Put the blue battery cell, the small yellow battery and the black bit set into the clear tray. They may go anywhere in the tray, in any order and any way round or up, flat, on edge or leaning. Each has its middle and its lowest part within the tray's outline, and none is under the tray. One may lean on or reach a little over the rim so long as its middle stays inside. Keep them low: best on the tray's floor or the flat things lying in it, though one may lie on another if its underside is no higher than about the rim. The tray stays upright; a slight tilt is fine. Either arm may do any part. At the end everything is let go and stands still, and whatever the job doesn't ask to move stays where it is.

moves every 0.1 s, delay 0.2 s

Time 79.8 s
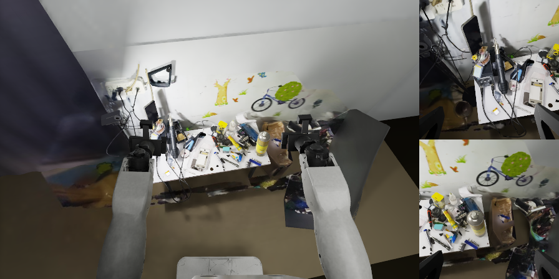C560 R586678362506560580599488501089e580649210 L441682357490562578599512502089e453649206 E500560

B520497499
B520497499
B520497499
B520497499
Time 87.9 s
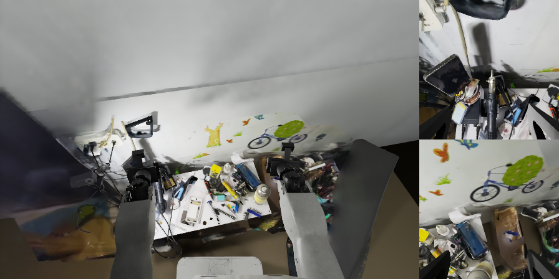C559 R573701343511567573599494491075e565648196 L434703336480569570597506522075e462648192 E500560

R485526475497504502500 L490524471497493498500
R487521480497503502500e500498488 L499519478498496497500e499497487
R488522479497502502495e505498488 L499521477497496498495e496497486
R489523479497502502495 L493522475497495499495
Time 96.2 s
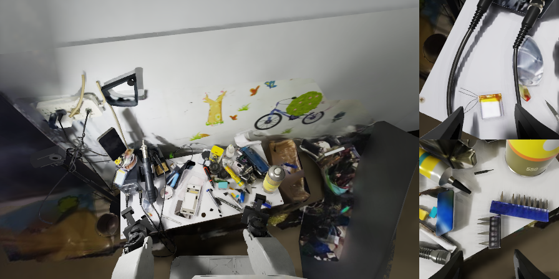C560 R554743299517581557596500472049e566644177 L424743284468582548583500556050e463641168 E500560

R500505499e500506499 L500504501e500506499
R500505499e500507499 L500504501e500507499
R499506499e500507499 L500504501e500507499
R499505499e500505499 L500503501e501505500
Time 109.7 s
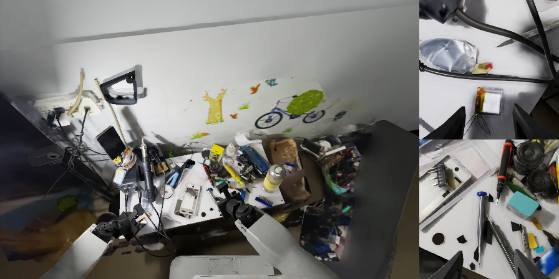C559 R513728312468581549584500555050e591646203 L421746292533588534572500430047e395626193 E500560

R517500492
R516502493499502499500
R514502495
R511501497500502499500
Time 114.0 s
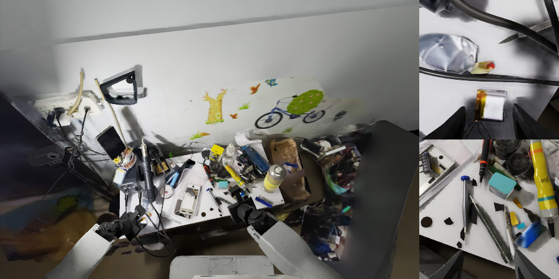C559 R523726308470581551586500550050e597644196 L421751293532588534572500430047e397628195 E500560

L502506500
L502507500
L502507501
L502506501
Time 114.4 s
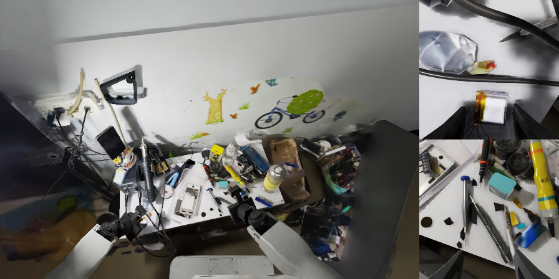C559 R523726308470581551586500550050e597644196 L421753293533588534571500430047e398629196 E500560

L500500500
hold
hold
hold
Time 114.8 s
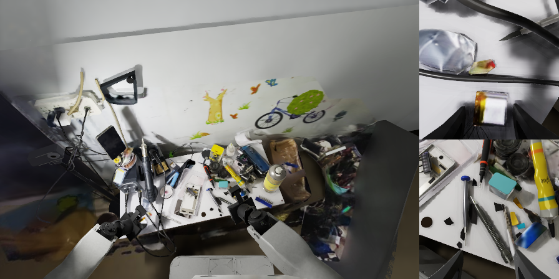C559 R523726308470581551586500550050e597644196 L421753293533588533571500430047e399629197 E500560

L500501500500500500472
L500501501500500500472
L500501501500500500483
L501501501500500500487
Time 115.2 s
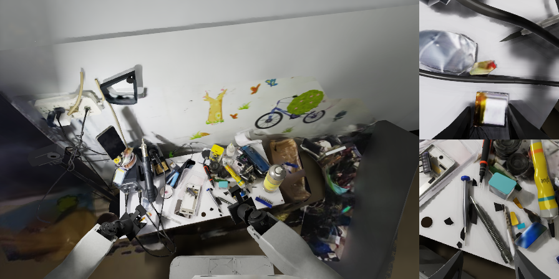C559 R523726308470581551586500550050e597644196 L421753293533588534571500430034e399629197 E500560

L500501500500500500487
L500502500500500500487
L500493500
L501485500
L502474500
L499469499
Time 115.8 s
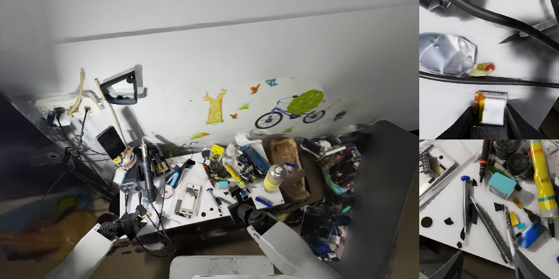C559 R523726308470581551586500550050e597644196 L422753293533588533571500430032e399629197 E500560

L500472499
L501478498
L501489498
L501497498
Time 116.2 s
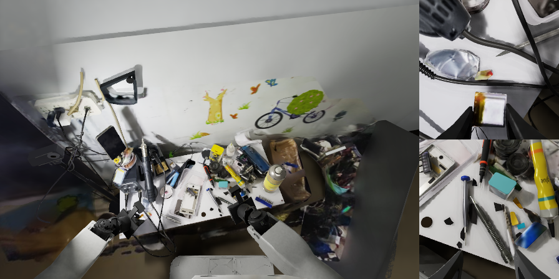C559 R523726308470581551586500550050e597644196 L422740294533588534571501430032e393624192 E500560

hold
L500502499
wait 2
L515500501
L530498501
L543496502
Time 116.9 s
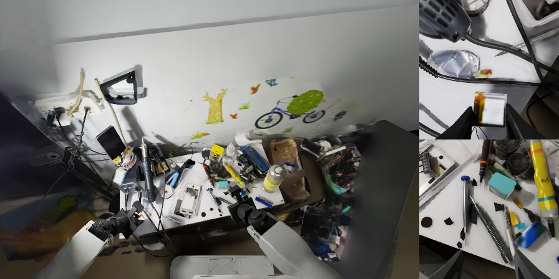C559 R523726308470581551586500550050e597644196 L423738293532588534571501430032e392623191 E500560

L535497502
L530498505
L531498508
L536497511
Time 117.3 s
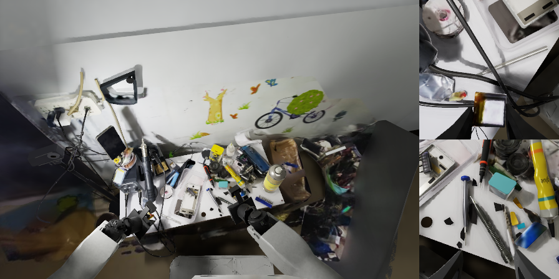C559 R523726308470581551586500550050e597644196 L436737293534588533571499430032e396626190 E500560

L532496509
L531498512
L529501516
L533501521
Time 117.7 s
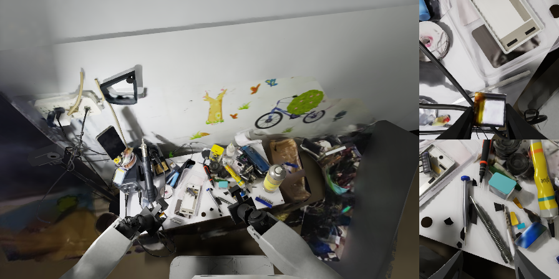C559 R523726308470581551586500550050e597644196 L448736295534588533571499430032e400629191 E500560

L527500517
L527501516
L528503518
L532505519
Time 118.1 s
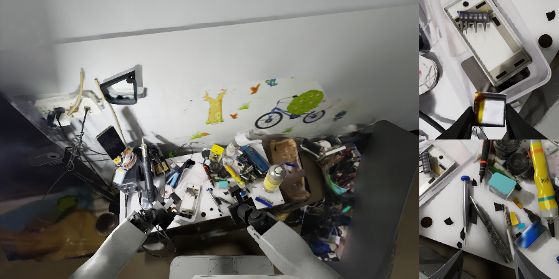C559 R523726308470581551586500550050e597644196 L459736301534588534571499430032e407634195 E500560

L528500518
L525507516
L522517515
L513527510
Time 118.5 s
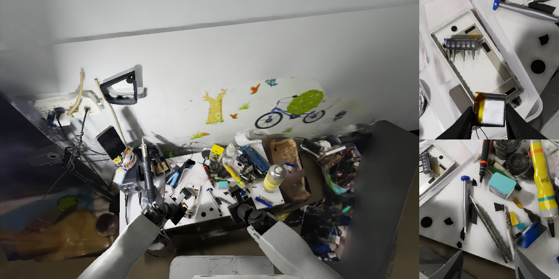C559 R523726308470581551586500550050e597644196 L470737306534588534571499430032e414639200 E500560

L510526506
L502516504500500500516
L497507502500500501516
L498501503501501500514
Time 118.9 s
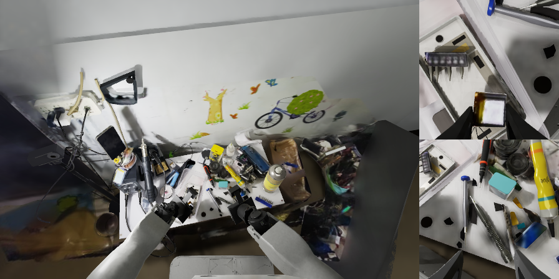C559 R523726308470581551586500550050e597644196 L475745309534588533571499430032e420642204 E500560

L499500503
L499501502
L498501502
hold
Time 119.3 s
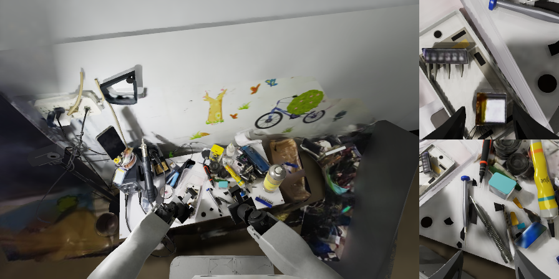C559 R523726308470581551586500550050e597644196 L474747309534588533571499430046e421642205 E500560

L499485502499501503500
L499470502498503506500
L498470513498505510500
L496481522497507513500
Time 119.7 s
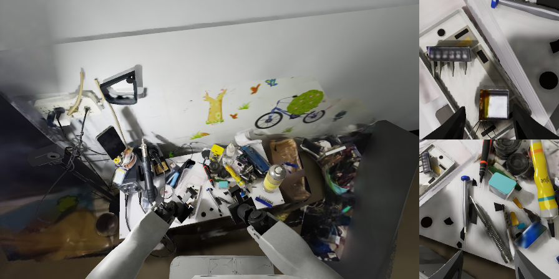C559 R523726308470581551586500550050e597644196 L473744309531590532571501429046e419642206 E500560

L492492533496507516495
L493494541496507515495
L490497544496507516493
L491498544496507517500
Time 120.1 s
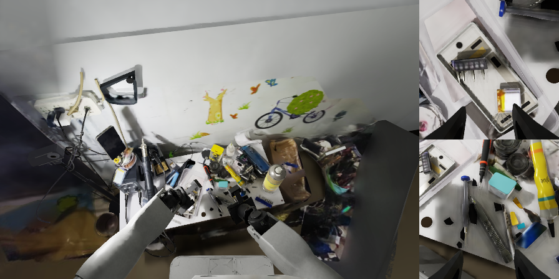C559 R523726308470581551586500550050e597644196 L472738316517596524562509422044e416640216 E500560

L492498544495508517495e515497557
L492497547495508518500e518495559
L492496548496508518495e524494557
L492496547495508518500e533497549
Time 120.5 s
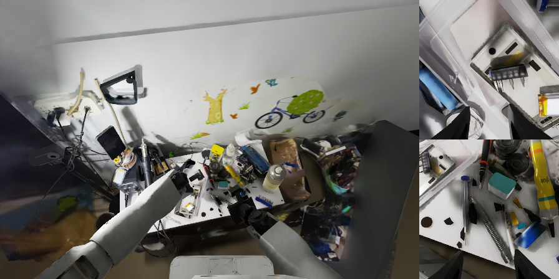C559 R523726308470581551586500550050e597644196 L468738326500598517553515416037e418639232 E500560

L490498543496508517500e533496545
L494500533497506514500
L497501521497504509500
L491502514498503507500
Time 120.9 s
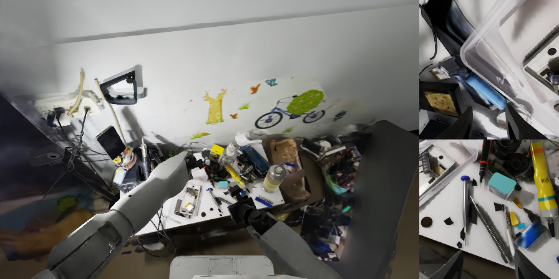C559 R523726308470581551586500550050e597644196 L463737344476596513537521410033e428637252 E500560

L487504509498502506500
L487505506498502505500e510501505
L491504504498502504500e511503502
L497504502499501503500
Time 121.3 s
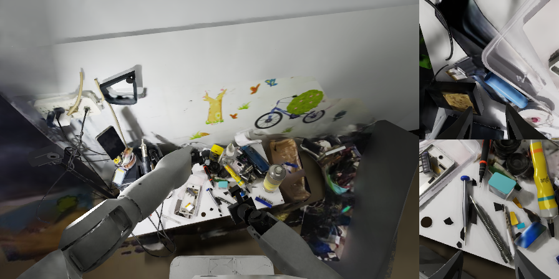C559 R523726308470581551586500550050e597644196 L459738349466594511531522408033e433635260 E500560

L501506499498501502500
L498505501498502502500
L494503504498502503500
L495501505e510503500
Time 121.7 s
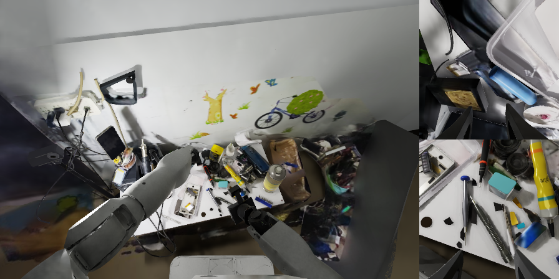C559 R523726308470581551586500550050e597644196 L456739350462592510528521406033e435635260 E500560

L499501503e509505497
L504504498
L507507492
L504505495
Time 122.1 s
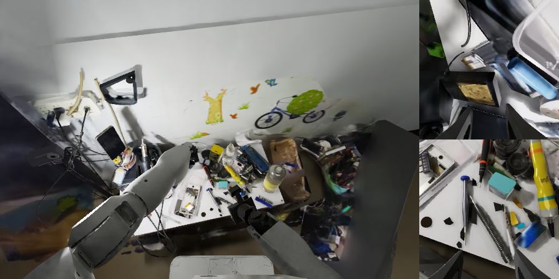C559 R523726308470581551586500550050e597644196 L453738354459591511526523406033e437635262 E500560

L502503497
L501502498
L501502499
L501502499
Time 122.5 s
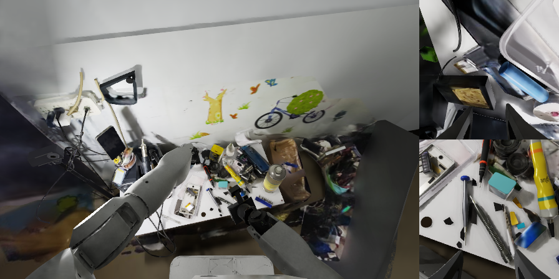C559 R523726308470581551586500550050e597644196 L454739352460591510526522406033e438635261 E500560

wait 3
L502505502501493496500
L503507505503486493500
L505509506503484491500
L506510504502484491500
L506512503503484492500e527506498
L505511504503483492500e528505498
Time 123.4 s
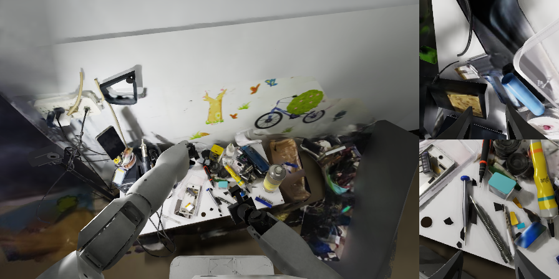C559 R523726308470581551586500550050e597644196 L455741354468595506545521413033e443636261 E500560

L508513501503484492500
L511514500503484492500
L507512502504483493500
L505510502504484493500
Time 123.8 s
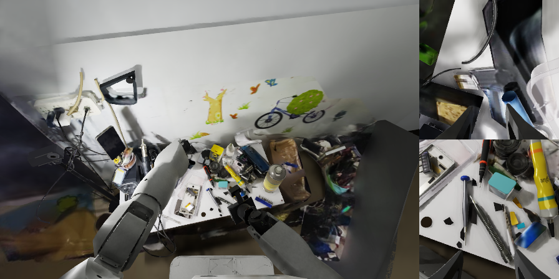C559 R523726308470581551586500550050e597644196 L456744357478597505566519428033e452637262 E500560

L504507500502490496500
L503508498501490496500
L502508499502485495500
L501509499503482495500e518501500
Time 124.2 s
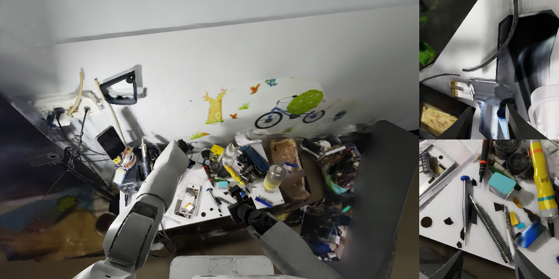C559 R523726308470581551586500550050e597644196 L457747358485599506580516443033e458637262 E500560

L503510497503483495500
L508508496502490496500
L508505496500497498500
L502502499
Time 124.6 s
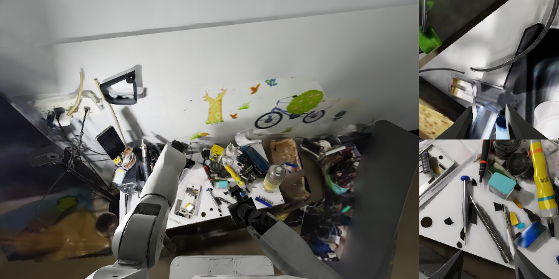C559 R523726308470581551586500550050e597644196 L455749359489599508591513462033e462636263 E500560

L498500501
L497501501
L497500501
L498500501
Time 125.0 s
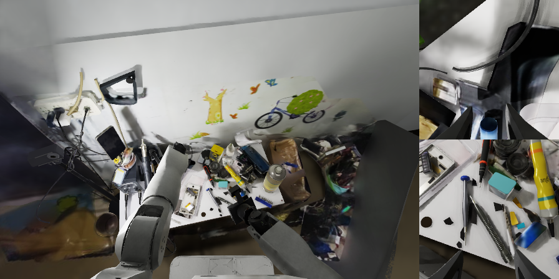C559 R523726308470581551586500550050e597644196 L459751357491599507593511464033e464637262 E500560

L498501501
L499501500
hold
hold
L499502499
L499502499
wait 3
L497504496500498496500
L494506491500495492500
L491506488501496495500
L490507484
L496506483500502500500
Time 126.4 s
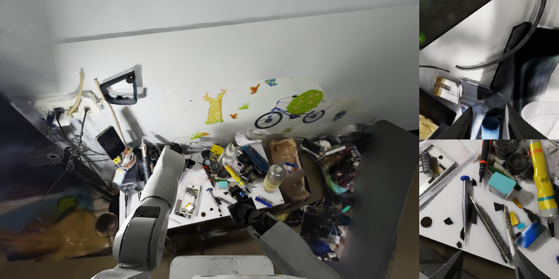C559 R523726308470581551586500550050e597644196 L457751356497600507594506468033e463638261 E500560

L499505485
L499504490
L497503493501501501500
L498502497501501501475
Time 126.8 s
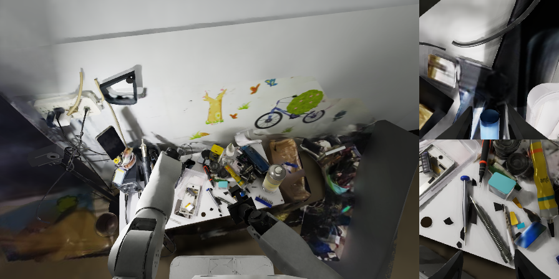C559 R523726308470581551586500550050e597644196 L455752351498600508594505467033e461641254 E500560

L500501499500501500475
L501501499500500500488
L501501500500500500490
L502501500500500500490
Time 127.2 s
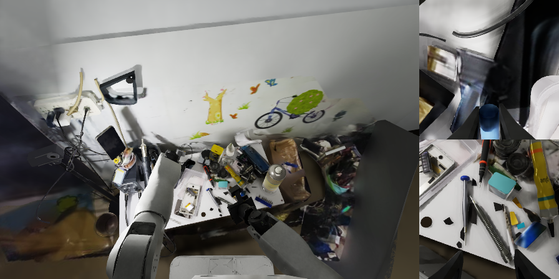C559 R523726308470581551586500550050e597644196 L455752349497600508594506466019e460641253 E500560

L502501500500500500490
L503500506
L504499512499499499490
L506498517
L507497519500499501490
L507495518499503503490
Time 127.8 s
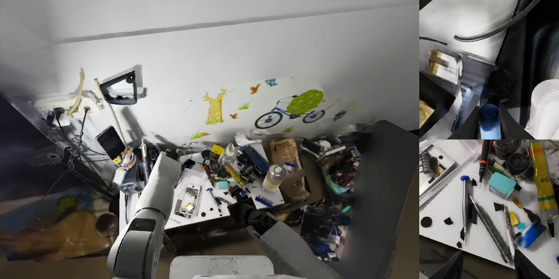C559 R523726308470581551586500550050e597644196 L455752351497600507594505467019e461640255 E500560

L508493517499506505490
L505491513498512505490
L502491508498515504490
L499493502497517503490
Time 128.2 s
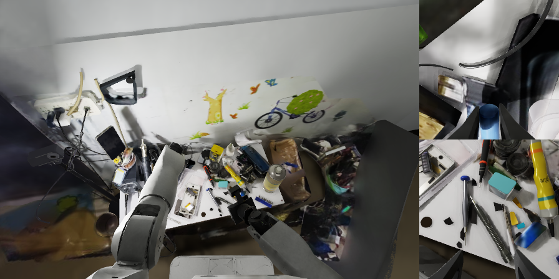C559 R523726308470581551586500550050e597644196 L457751357493600506592509461019e462637263 E500560

L491493501498517504490
L491492499498517503490
L494490500499517502490e486506491
L497490498498517501490e487506491
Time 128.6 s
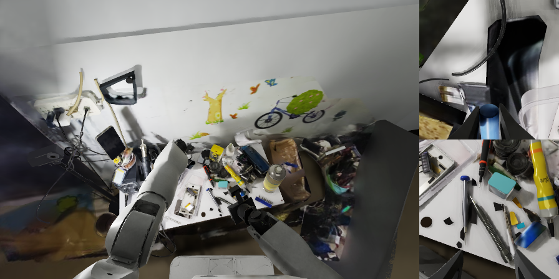C559 R523726308470581551586500550050e597644196 L459747357490599504579510440019e458636263 E500560

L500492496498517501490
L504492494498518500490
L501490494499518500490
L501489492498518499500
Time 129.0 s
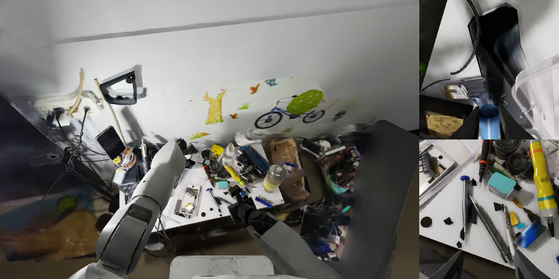C559 R523726308470581551586500550050e597644196 L460743356490599503562508422013e452638260 E500560

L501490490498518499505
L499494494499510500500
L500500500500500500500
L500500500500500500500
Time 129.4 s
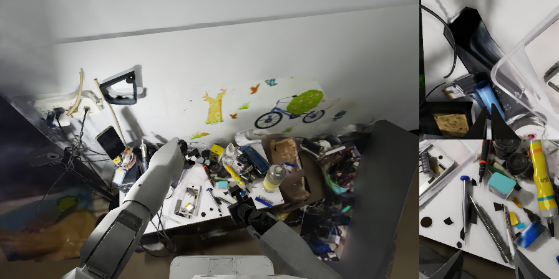C559 R523726308470581551586500550050e597644196 L461739353492600502541505409004e444639256 E500560

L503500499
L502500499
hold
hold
